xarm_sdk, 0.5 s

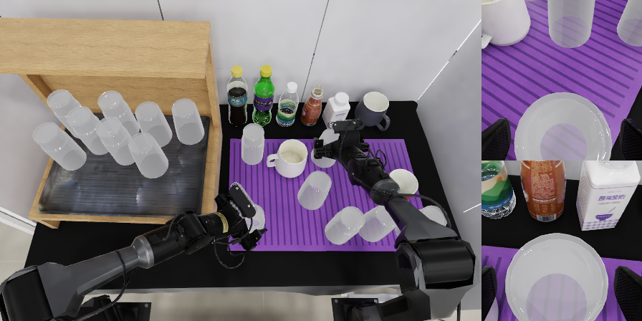R 456 -268 110, 76 6 -65, 8 -100 0, 87. L 225 -31 132, 36 -58 -73, -85 -52 0, 80. Camera -1 -5 865, 46 0 -89, -1 -100 -1
right.set_servo_cartesian([455.7, -268.0, 109.6, -179.7, -49.8, 4.3])
right.set_gripper_position(731)
left.set_servo_cartesian([224.5, -30.6, 132.4, -179.9, -43.0, -58.6])
left.set_gripper_position(679)

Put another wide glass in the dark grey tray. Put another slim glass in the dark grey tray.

right.set_servo_cartesian([455.7, -268.0, 109.6, -179.6, -49.9, 4.4])
right.set_gripper_position(736)
left.set_servo_cartesian([224.3, -28.4, 130.6, -180.5, -42.7, -57.8])
left.set_gripper_position(683)
